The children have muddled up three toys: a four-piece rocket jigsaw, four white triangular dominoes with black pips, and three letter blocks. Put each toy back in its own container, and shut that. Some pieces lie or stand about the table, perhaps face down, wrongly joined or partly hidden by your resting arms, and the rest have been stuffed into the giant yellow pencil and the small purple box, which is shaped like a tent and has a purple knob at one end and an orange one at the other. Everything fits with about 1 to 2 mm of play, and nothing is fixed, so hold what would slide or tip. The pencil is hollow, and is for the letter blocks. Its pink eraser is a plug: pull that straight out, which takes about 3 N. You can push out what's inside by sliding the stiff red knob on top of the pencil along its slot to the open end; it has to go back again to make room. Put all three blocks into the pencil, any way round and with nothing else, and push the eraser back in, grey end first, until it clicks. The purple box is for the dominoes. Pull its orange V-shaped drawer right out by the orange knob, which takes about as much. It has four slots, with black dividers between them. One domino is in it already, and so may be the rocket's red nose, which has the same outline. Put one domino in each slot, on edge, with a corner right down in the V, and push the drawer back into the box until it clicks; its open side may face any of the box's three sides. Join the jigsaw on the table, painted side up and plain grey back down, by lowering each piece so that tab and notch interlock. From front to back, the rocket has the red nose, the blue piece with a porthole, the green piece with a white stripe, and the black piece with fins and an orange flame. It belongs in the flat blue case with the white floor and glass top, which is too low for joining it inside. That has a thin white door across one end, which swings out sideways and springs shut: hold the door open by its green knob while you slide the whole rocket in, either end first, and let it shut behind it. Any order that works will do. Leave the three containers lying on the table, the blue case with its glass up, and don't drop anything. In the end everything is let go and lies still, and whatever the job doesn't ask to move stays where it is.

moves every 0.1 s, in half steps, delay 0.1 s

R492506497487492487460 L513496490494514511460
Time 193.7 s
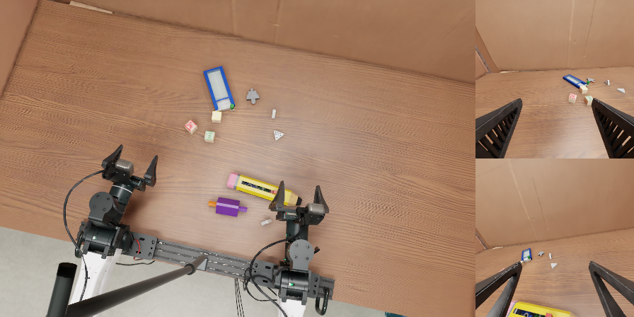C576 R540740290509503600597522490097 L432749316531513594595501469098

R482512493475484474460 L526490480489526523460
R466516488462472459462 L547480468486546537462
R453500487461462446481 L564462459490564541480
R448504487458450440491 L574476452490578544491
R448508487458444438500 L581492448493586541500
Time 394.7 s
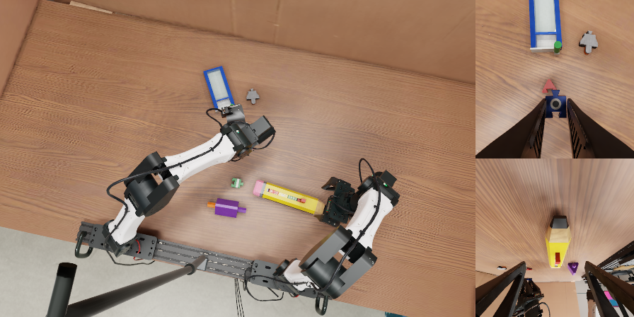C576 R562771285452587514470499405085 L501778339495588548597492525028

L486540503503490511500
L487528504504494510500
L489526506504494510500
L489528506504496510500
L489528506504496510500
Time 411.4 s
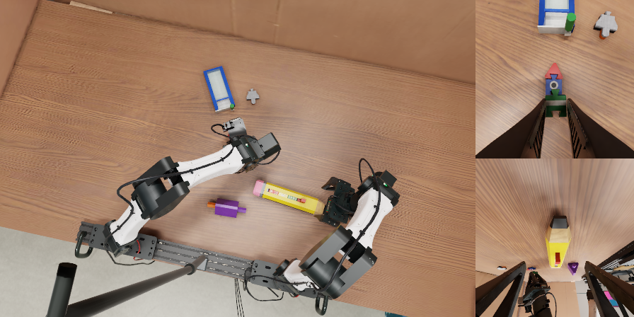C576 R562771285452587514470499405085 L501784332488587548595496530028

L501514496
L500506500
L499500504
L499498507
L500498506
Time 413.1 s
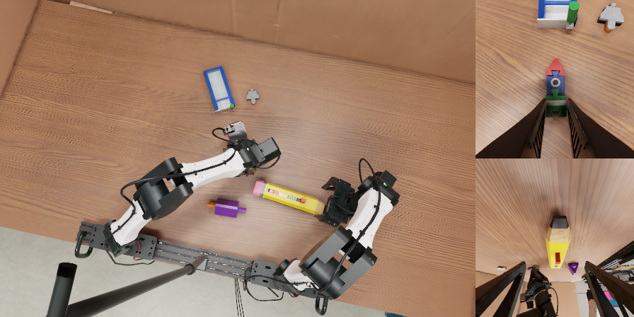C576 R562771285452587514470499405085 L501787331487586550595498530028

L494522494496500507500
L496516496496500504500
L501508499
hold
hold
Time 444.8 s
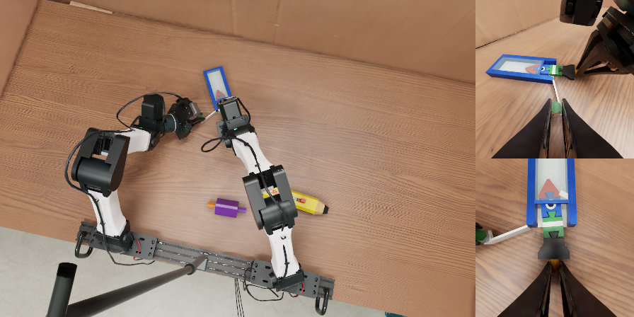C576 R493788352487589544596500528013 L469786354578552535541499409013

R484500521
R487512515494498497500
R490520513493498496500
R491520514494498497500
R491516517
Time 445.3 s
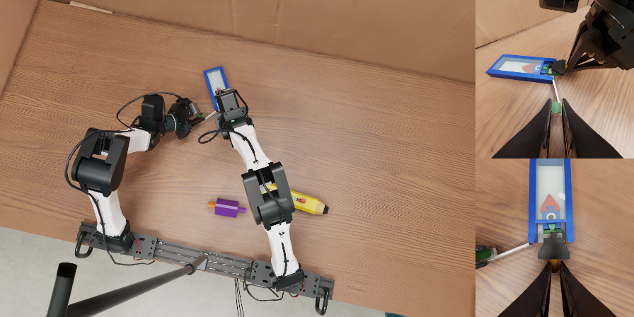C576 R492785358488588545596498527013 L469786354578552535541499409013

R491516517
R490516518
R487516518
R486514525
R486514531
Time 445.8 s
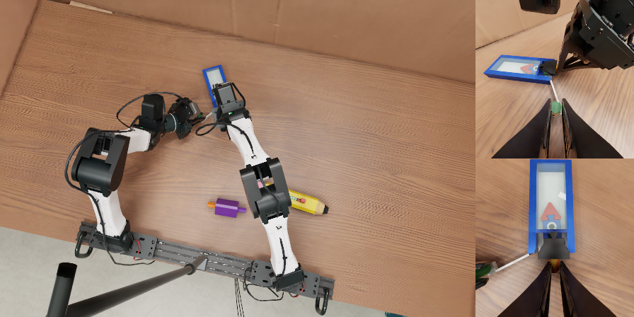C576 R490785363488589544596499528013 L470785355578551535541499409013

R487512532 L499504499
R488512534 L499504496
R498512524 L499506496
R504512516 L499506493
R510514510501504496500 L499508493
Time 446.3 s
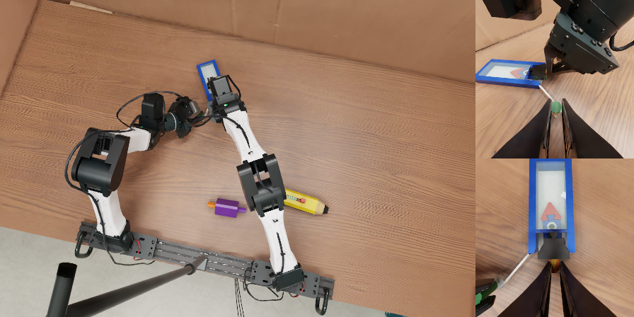C576 R486785367486590542595500531013 L470785355578551536542500409013

R511512511501504496500 L499508493
R513512510501504496500 L499506493
R513512510501504496500 L499506493
R513514510501504496500 L499506493
R513514510501506496500 L499506493
R511512509501506496500 L497506494
R511512509501506496500 L497506494
R503502503501502499500 L499506493
R493492496500498500500 L499506493
R494482491 L499506493
R499470487 L499506493
R502472476 L499506493
R506474463501498499500 L499506493
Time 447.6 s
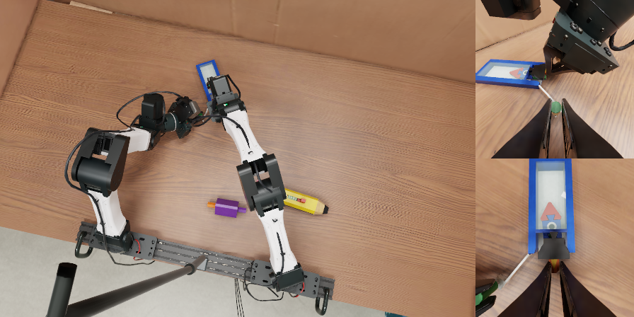C576 R486785367486590542595500531013 L470785355578551536542500409013

R509476452 L500502497
R510478448
R506480449500496497500 L501498504
R505480448 L501498504
R500480460 L500498503
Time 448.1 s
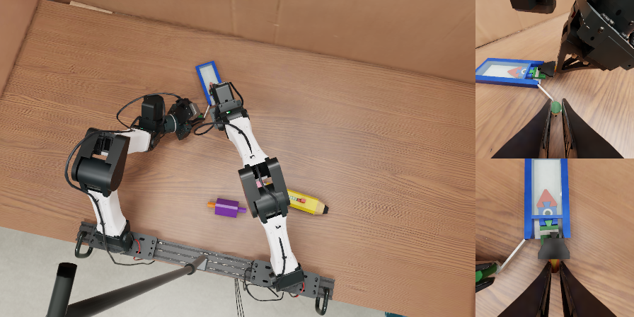C576 R489785361488590542595498531013 L469786354578552535541499409013

R497478472 L500498503
R494478480 L500498503
R493478482 L500498503
R493478482 L500498503
R493478482 L500498503
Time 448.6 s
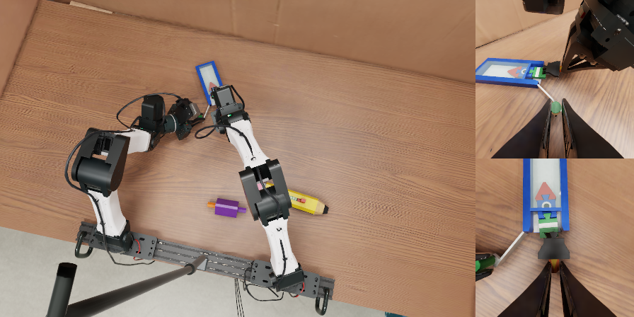C576 R490785359489590542595498531013 L469786354578552535541499409013

R492480486 L500496503
R490488490 L500498503
R492500491 L500498503
R494506491 L500498503
R497506494 L500496503
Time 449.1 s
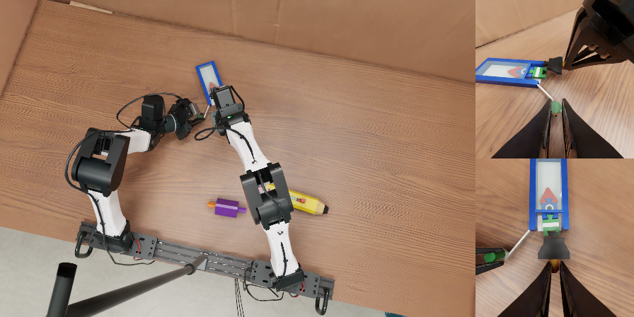C576 R489782358488589543595497532013 L469786354578552535541499409013

R497502497 L500496503
L500496503
L500496503
L500498503
L500498503
L500496503
L500496503
L500498503
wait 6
R500504506500498500500
R499510510501494501500
R497512514501492501500
R497516520501490501500
R500516520501492501500
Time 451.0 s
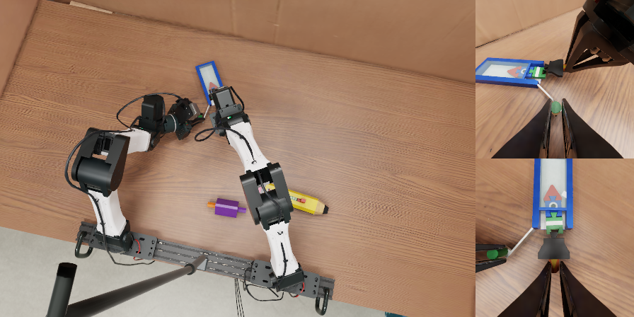C576 R488783357486590542594498535013 L469786354578552535541499409013

R500516520
R501518518
R501518518
R503518520
R504518513
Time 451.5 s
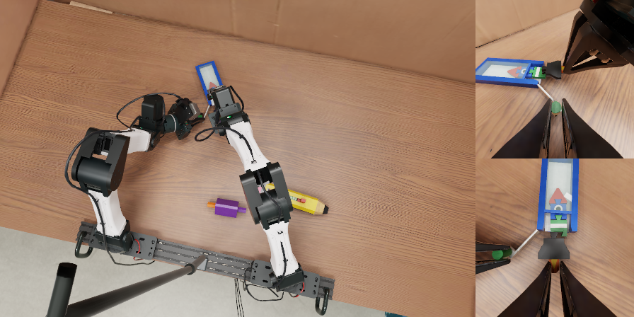C576 R487783358484589542592499538013 L469786354578552535541499409013

R507514507
R507504507
R507498507
R504498504
hold
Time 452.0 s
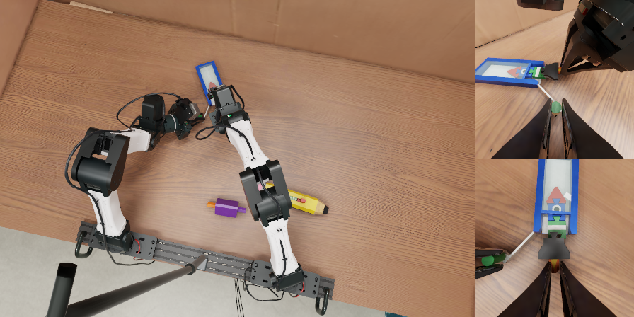C576 R488784359484589542593499538013 L469786354578552535541499409013

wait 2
R504502499
R508504500499500499500
R508504500
R506504500
R503502500
R501502499
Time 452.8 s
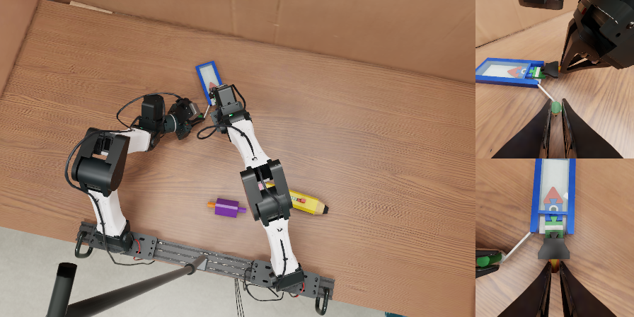C576 R489785360484589542593498538013 L469786354578552535541499409013

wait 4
R503508497499500499500
R504516496496500499500
R503520494
R503524494494500497500
R500514494
R500508497
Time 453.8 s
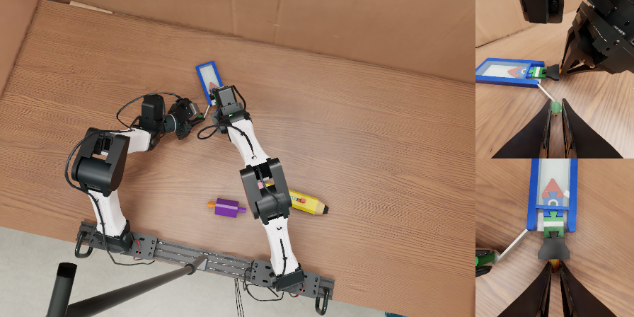C576 R489787359485590541593498538013 L469786354578552535541499409013

hold
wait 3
R494502500
R490502504500504500500
R487502507503506500500
R484500510503506500500
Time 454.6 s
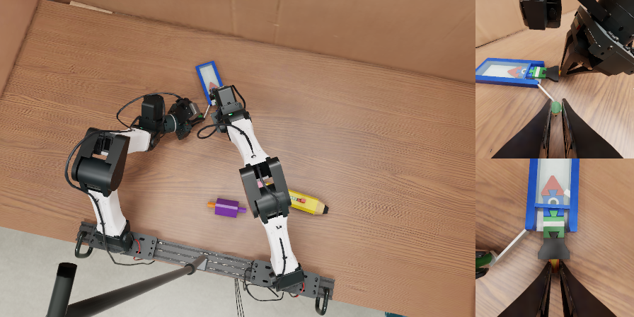C576 R489788360485590540593499538013 L469786354578552535541499409013

R484502510503508500500
R484502510503510500500
R483502508501508499500
R482502510501508499500
R483504508
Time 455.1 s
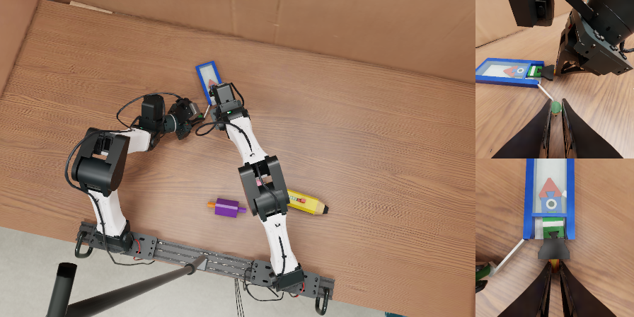C576 R488788362486590542594499534013 L469786354578552535541499409013

R483504508
R484504507
R484504507
R486504503
R487504499
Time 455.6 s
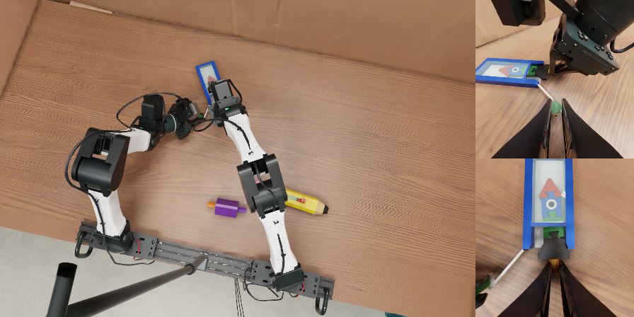C576 R487788365487590542594499533013 L469786354578552535541499409013

R489504497
R489504497
R489504497
R489504497
R490504496
R493504496
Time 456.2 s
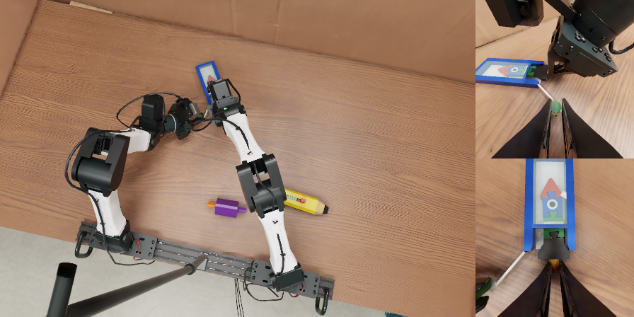C576 R486788365487590543595498532013 L469786354578552535541499409013

R494504497
R497504497
R497504497
R497504497
R497504497
R497504497
R497504497
R499504499
R500504497
R500504497
R500504497
R501504499
R501504499
R501504499
R501504499
R501504499
R501504499
R499504501
R494504506500498500500
R491504511
R491502514
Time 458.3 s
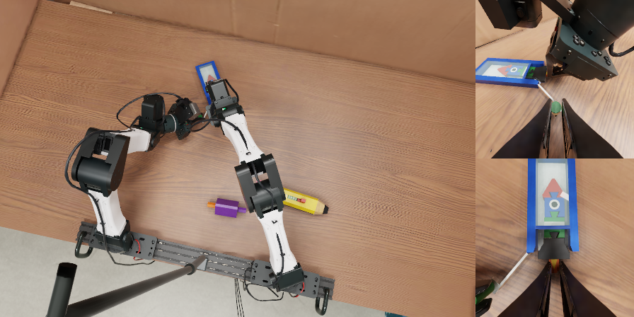C576 R485788366488589543595498532013 L469786354578552535541499409013

R491502514
R493500516
R494500517
R494500520
R494500520
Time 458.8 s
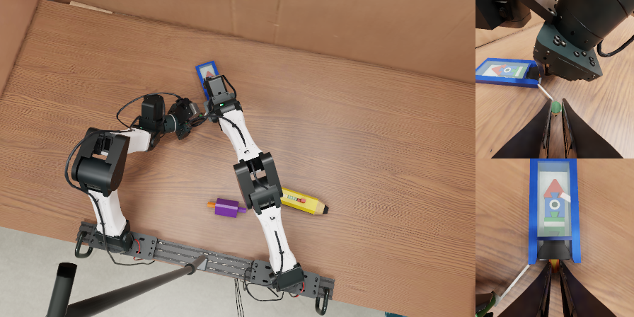C576 R483788369488589543595498532013 L469786354578552535541499409013

R494500520
R494500520
R496500518
R496500513
R500500506
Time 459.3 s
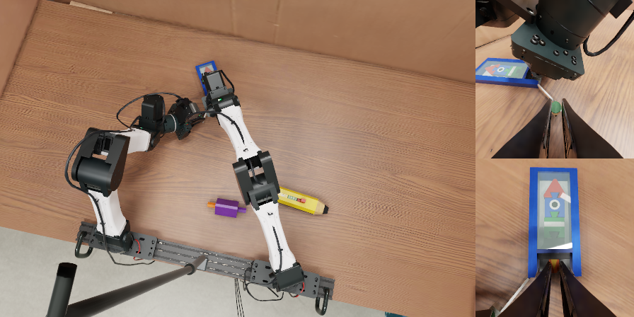C576 R482788373488589543595498532013 L469786354578552535541499409013

hold
hold
hold
R500500500500500500514
R499500499500500500507
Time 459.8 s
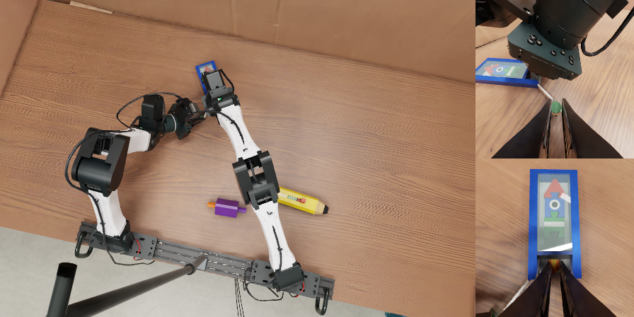C576 R482788374488589543595498532015 L469786354578552535541499409013

R504482496
R511462494
R531452492
R547442493
R579430495 L527498496
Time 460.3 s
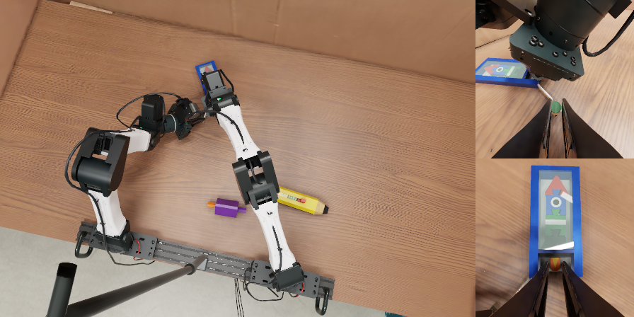C576 R482788372488590542594498533020 L469786354578552535541499409013

R613420501 L552498490
R643410516508504500500 L571498498
R653402523511502500500 L581500505
R623400522514500503500 L572500530
R592406519514496503500 L561500547
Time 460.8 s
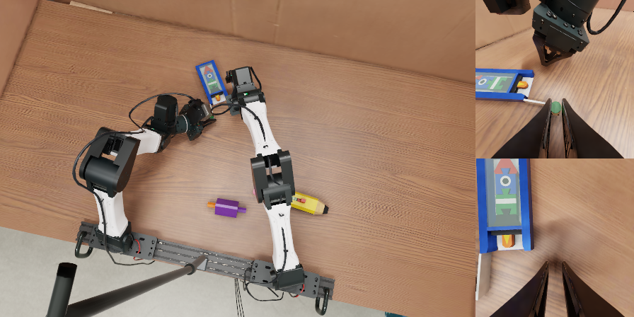C576 R504785372490592538595498531020 L480785354579551533539499408013

R549418510514496503500 L543500564500494500500
R520424509514496503500 L526502572499492501500
R508424509514498503500 L511504571499494501500
R510424510514500503500 L504502564
R511424509514500503500 L498504538
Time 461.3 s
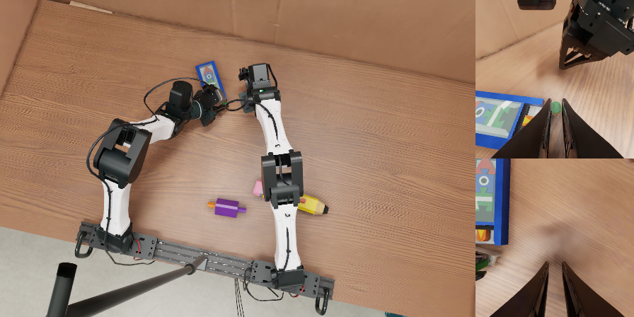C576 R512784373489592537595498533020 L489785367579551535541500409013

R510424510514500503500 L498506516
R511430509513502501500 L499506504
R513446507510502501500 L500506503
R510472501 L497504503
R507496499 L497504503
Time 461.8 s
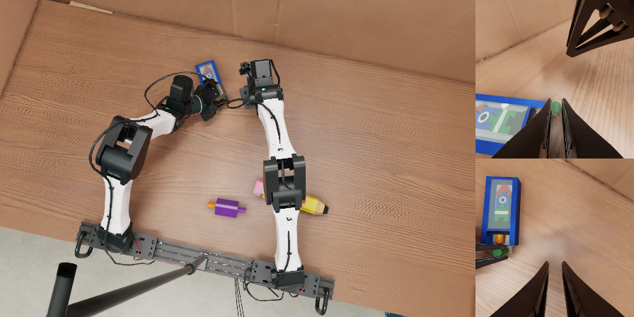C576 R512774374488589543594497533020 L489785370579551535541499409013

R501508496
R500508497
R499506499
R499506499
R500506500
R500504500
R499504499
R499504499
R500504500
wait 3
R513492482497506500500 L500500500500500500536
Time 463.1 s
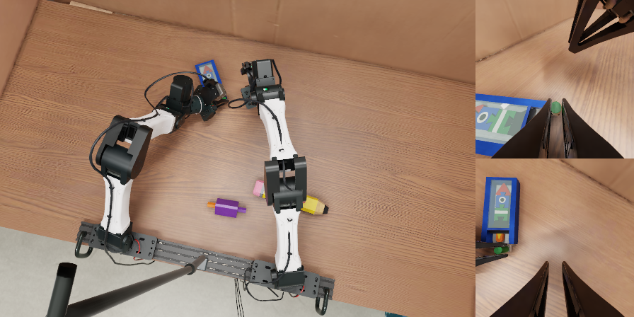C576 R513774374488589543595497532020 L489786370579551535541499409013

R529482461497512500500 L500500500500500500536
R548460432496520499500 L503500497500500500518
R565428424500528500500 L513500490
R573410423504532499500 L511484492
R574414421503532497500 L504468499
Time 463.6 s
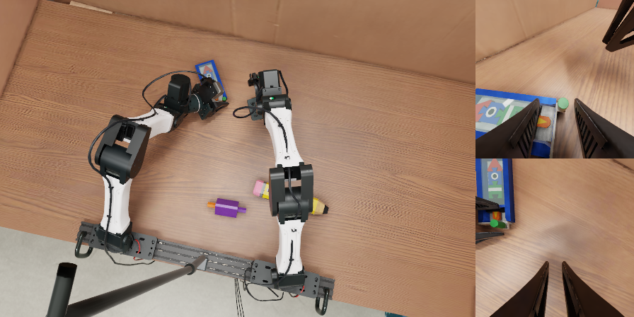C576 R519772361490592537597500526020 L487786371577552537543499410048

R565436427500530497500 L496448496
R557454435497526497500 L489424494507504496500
R538474462500520497500 L489406491510504496500
R523486483500512497500 L483396491513504493500
R513492496501508499500 L489422489511506494500
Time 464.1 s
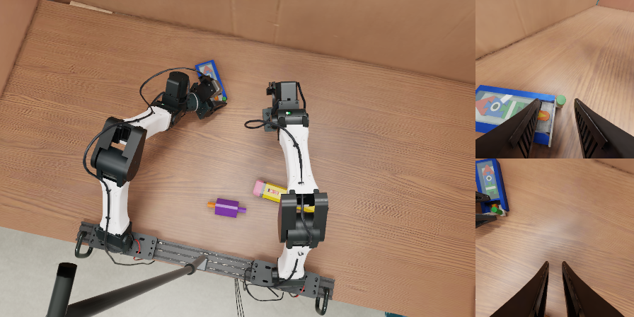C576 R529761348496593537599500512020 L485781371576554535544497410048

R510494499503506497500 L496452484507506496500
R510494499503506497500 L500476480504508499500
R510492499503506497500 L500480480504508499500
R508486503503506497500 L502478482504506499500
R507488504 L502476482503506497500
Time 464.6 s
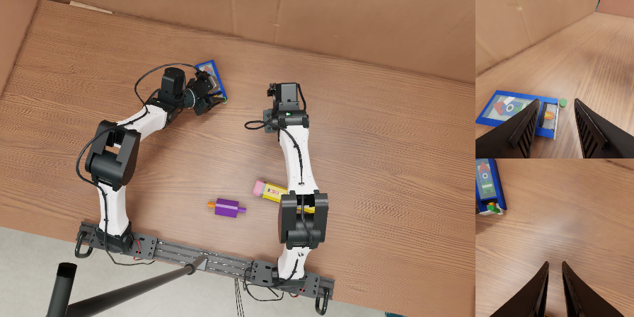C576 R530761347497593537599499511020 L484776371577553536544498410048

R504492504 L501476487504506496500
R501494504 L503480492506504497500
R500494503 L501490496
R499494504
R499494504
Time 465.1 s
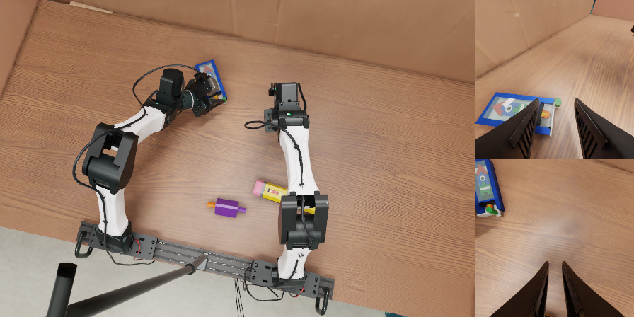C576 R530761347498593537600498509020 L484774369578552535541499409048

R499494504
R499494504
R499494504
R500496503
hold
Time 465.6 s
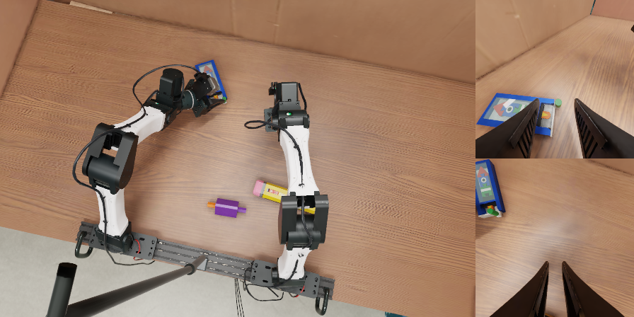C576 R530760348498593538600498509020 L484773369578551535541500409048

hold
hold
hold
hold
hold
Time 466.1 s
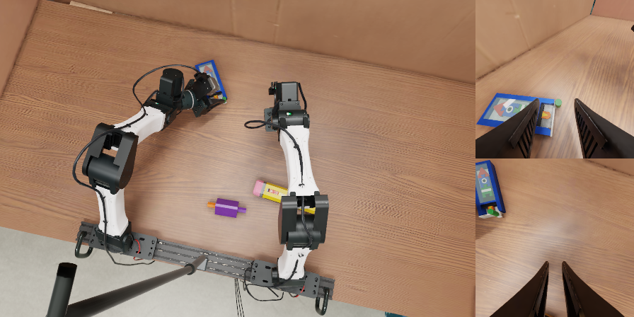C576 R530760348498593538600498509020 L484773369578551535541500409048

hold
hold
hold
hold
hold
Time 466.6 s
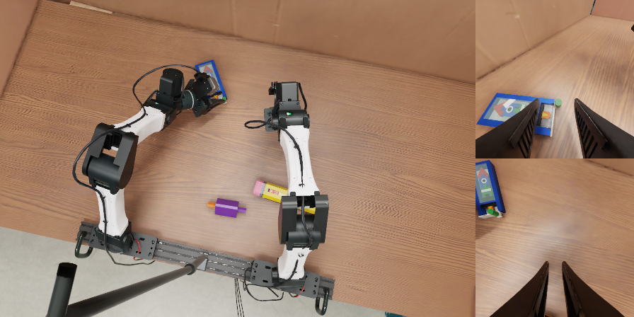C576 R531760348498593538600498509020 L484773369578551535541500409048

hold
hold
hold
hold
hold
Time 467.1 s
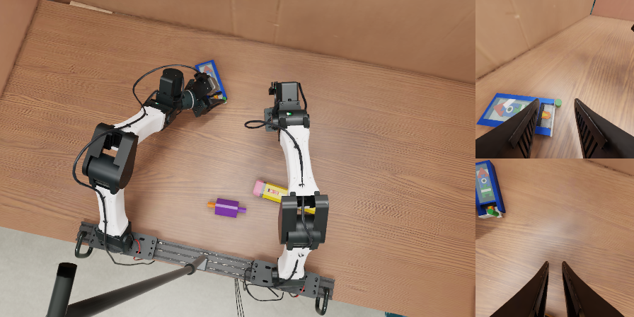C576 R531760348498593538600498509020 L484773369578551535541500409048

done
